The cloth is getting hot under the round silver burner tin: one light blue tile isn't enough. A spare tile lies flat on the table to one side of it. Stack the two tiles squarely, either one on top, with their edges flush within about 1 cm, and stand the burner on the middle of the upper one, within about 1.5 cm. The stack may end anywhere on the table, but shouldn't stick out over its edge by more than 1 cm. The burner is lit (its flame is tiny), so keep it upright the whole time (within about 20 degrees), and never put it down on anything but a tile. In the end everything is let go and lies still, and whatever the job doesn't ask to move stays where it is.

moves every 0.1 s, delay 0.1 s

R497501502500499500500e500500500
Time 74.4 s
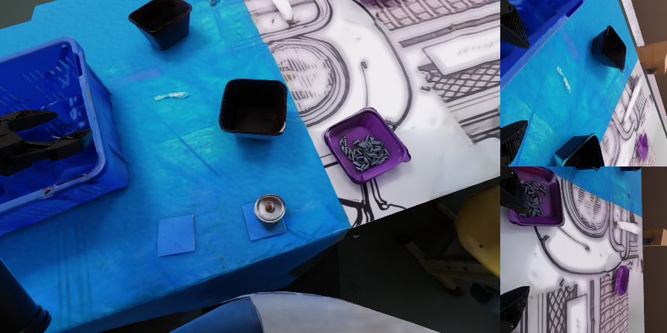C570 R622603306473559576595501533092e581595207 L400605317532561573590503457093e421592206

R488503506499496498500e501500499
R476506512498491497500e503499499
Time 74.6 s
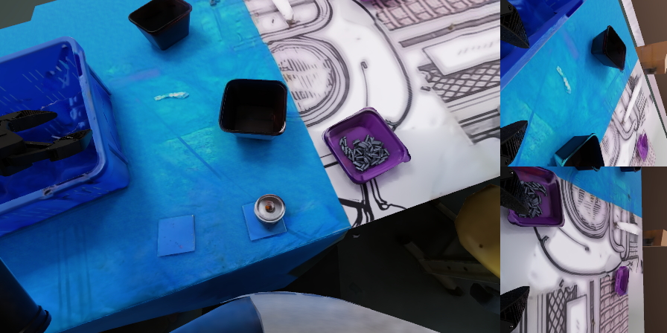C570 R621603307472559576594501534092e581595207 L400605317532561573590503457093e421592206

R463510517498487495500e505499498
R451515519498484494500e505498496
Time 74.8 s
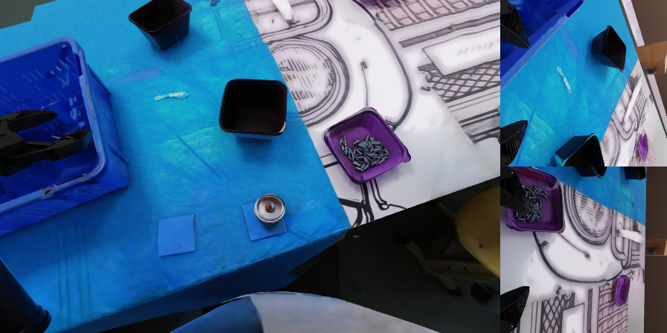C570 R615605310469561573592499540092e582595207 L400605317532561573590503457093e421592206

R437520517497480494500e505498495
R427523512496477494500e506498495
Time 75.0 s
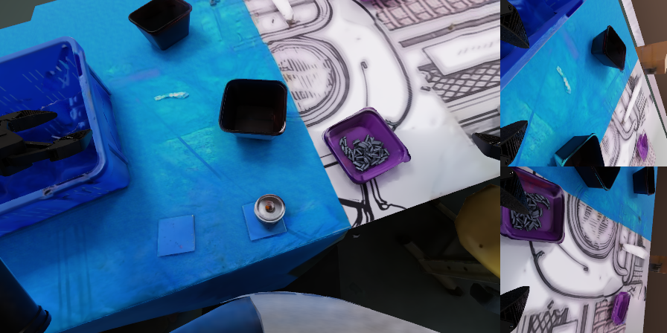C570 R605608313463563568586495551092e583595206 L400605317532561573590503457093e421592206

R418527506496476494500e506498494
R411530497497474495500e506497493
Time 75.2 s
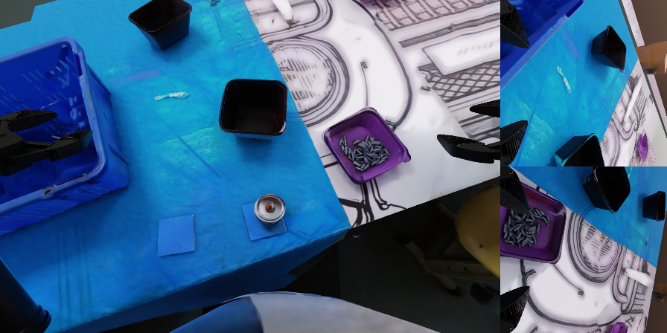C570 R589612316455567560576493564092e584594205 L400605317532561573590503457093e421592206

R406532486497473496500e506497491
R406534474496473497500e506497491
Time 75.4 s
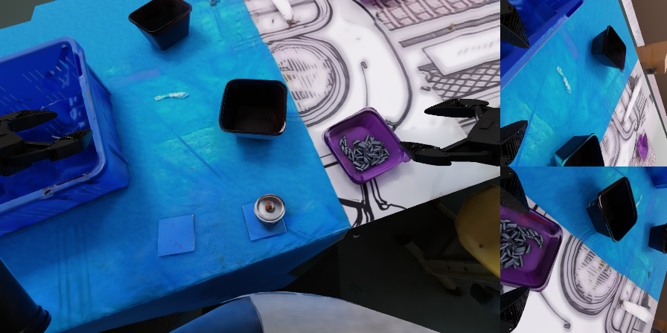C570 R571618315448569550563492577092e585594204 L400605317532561573590503457093e421592206

R407533464496474498500e505497491
R412531455496475499500e505497490
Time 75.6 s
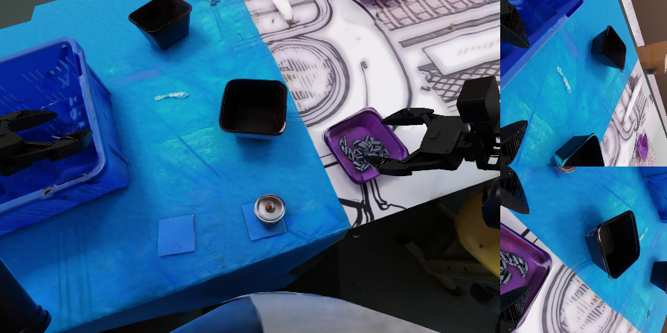C570 R553625310441571538547493588092e587593202 L400605317532561573590503457093e421592206

R419527448497476501500e505496490
R429523446497479502500e505496490
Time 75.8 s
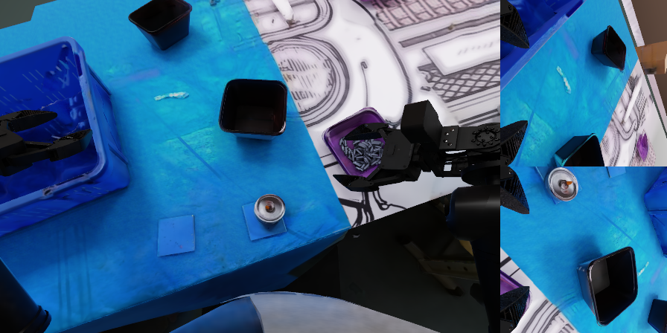C570 R535631300436572526531495595092e588592200 L400605317532561573590503457093e421592206

R441519447496482502500e504497491
R453514453497485502500e503497493
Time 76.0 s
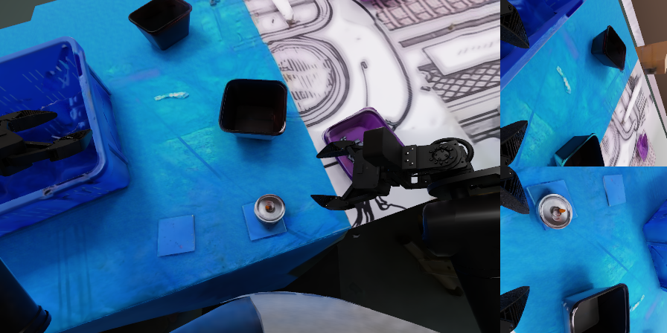C570 R522635290432572515518497598092e589592199 L400605317532561573590503457093e421592206

R466510463498489502500e503498494
R480506477498494501500e502498496
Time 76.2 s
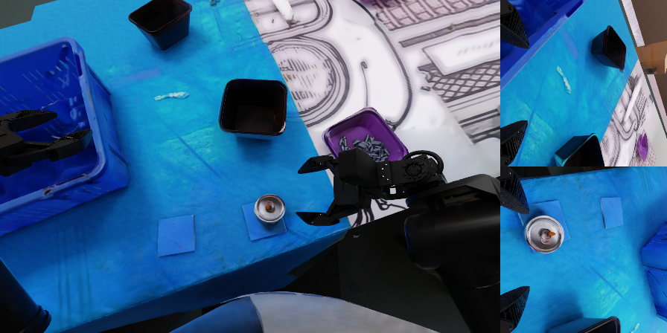C570 R513637281430571507508499600092e589591197 L400605317532561573590503457093e421592206

R492502490e501499499
R499500498
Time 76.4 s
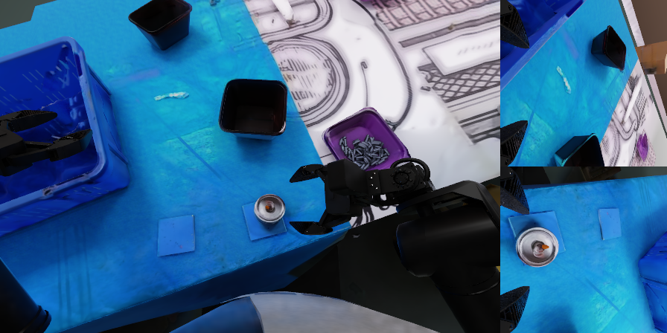C570 R510638277429571503505500600092e589591197 L400605317532561573590503457093e421592206

hold
hold
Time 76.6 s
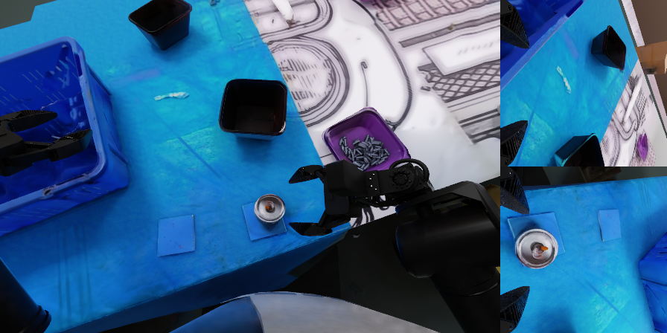C570 R510638277429571503505500600092e589591197 L400605317532561573590503457093e421592205

hold
Le500500499
L501502501500500501500e499499498
L503504503501501502500e498498495
L506505504501501503500e496497492
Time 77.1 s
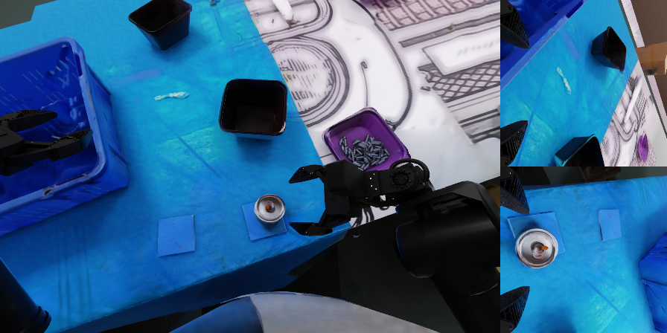C570 R510638277429571503505500600092e590591197 L400605318532561573590504457093e421591205

L507507504501501504500e495496489
L510508504501502505500e494494487
